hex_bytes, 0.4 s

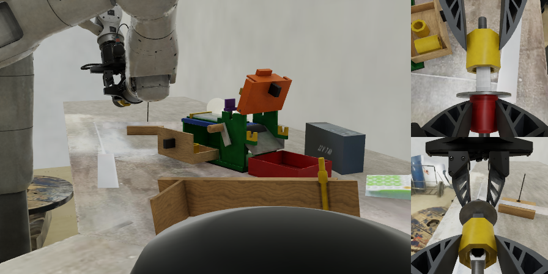R -217 131 1203, -38 28 88, 92 1 40, 34. L -248 132 1273, 21 86 -47, -92 0 -40, 26. Camera 294, 0 19 98, 100 0 0

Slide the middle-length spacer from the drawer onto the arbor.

805805806800800800767800800800800800800DD5
